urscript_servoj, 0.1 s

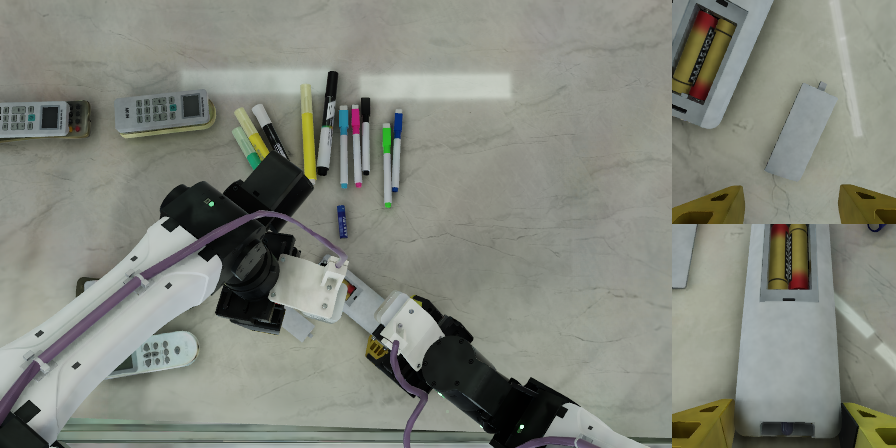R joints 56 84 13 30 3 4, 186 -58 13, 48 57 -67, 77 -64 0, 44. L joints -38 103 71 -59 16 65, 218 77 65, -20 -20 -96, -96 23 16, 40. Camera 151 -1 847, 20 1 -98, 0 -100 -1
servoj([0.9705, 1.4641, 0.2216, 0.5156, 0.0594, 0.0666]) # right
rq_move(134) # right
servoj([-0.6626, 1.7985, 1.2366, -1.0353, 0.2772, 1.1283]) # left
rq_move(145) # left

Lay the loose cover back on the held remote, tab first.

rq_move(162) # right
servoj([-0.6082, 1.7695, 1.1317, -0.9480, 0.3227, 1.6002]) # left
